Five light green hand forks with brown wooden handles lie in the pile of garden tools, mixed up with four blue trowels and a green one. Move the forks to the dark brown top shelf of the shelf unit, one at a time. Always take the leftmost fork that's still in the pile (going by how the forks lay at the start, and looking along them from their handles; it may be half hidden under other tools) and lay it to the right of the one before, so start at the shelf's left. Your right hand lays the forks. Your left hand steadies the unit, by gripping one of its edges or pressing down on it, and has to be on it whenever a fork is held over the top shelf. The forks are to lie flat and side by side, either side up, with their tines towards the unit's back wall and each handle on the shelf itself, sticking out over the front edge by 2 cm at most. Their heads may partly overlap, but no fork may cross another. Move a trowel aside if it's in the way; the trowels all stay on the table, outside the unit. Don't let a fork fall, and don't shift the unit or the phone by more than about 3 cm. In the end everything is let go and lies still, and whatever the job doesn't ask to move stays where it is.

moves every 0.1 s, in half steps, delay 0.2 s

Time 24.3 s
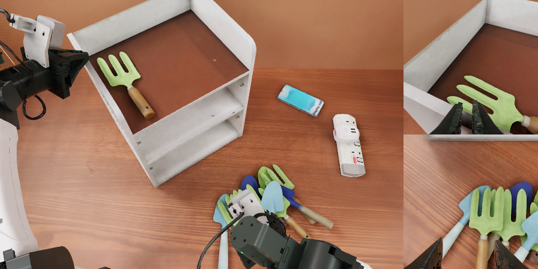C560 R517669290467578553584498554040 L439611361550539577584500446007

R546534473504512508500 L498512502
R522502497507512510500 L498512502
R505482512509510510500 L498512502
R503482512508508508500 L498512502
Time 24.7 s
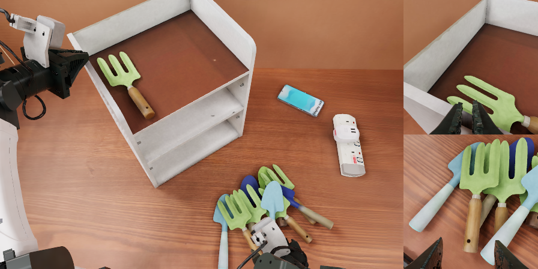C560 R529682279469580552585498553040 L439611361550539577584500446007

R503484512508506508500 L498512502
R503484510508504506500 L498512502
R500486508506502504500 L498512502
R500490506 L498512502
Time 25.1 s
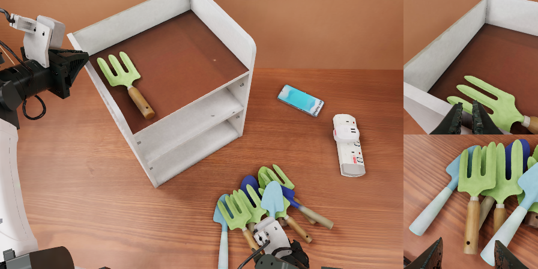C560 R529681279469579554586499550040 L439611361550539577584500446007

R498492504 L498512502
R498494502 L498512502
R498494502 L498512502
R498494502 L498512502
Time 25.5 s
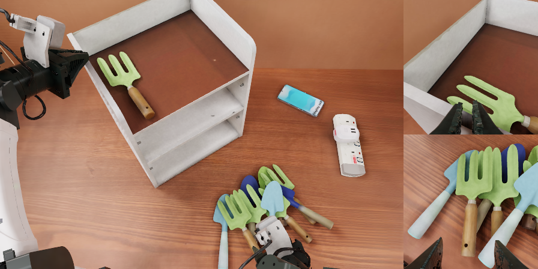C560 R529681280469577555587499550040 L439611361550539577584500446007

R498496502 L498512502
R496496500 L498512502
R496496500 L498512502
R496496500 L498512502
R496496500 L498512502
R496496500 L498512502
R498496500 L498512502
R498496500 L498512502
L498512502
L498512502
L498512502
L498512502
L498512502
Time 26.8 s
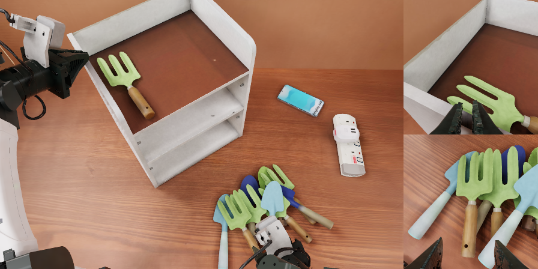C560 R529680280469577556586499550040 L439611361550539577584500446007

L498512502
L498512502
R493520512496504500500 L498512502
R485536525494508498500 L498512502
R486572533487510491492 L498512502
R492606533483510483492 L498512502
